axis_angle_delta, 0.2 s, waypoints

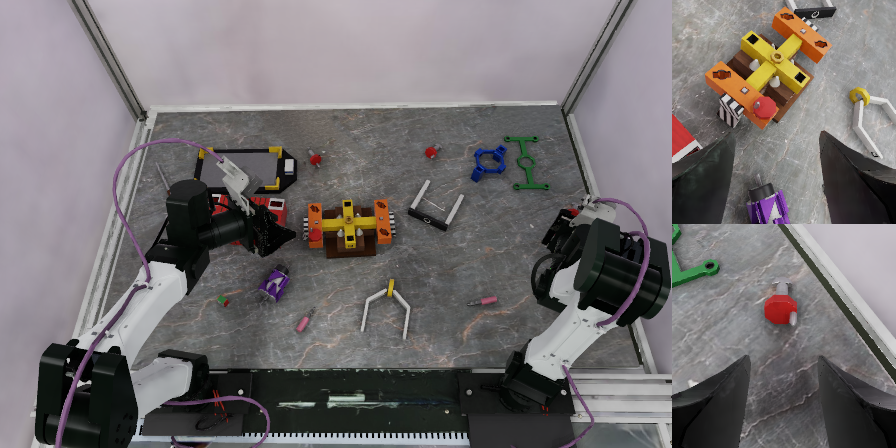R 344 -484 40, 85 -46 -27, -47 -88 1, 48. L 285 140 173, 53 -78 -32, -74 -62 28, 59. Camera -172 6 956, 50 3 -86, 1 -100 -3

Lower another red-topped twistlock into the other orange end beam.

right position: 1.6 -0.7 -0.6; rotation: 1.00 0.03 0.00 0.6; gripper: 4.8
left position: 0.0 0.0 0.0; gripper: 6.0
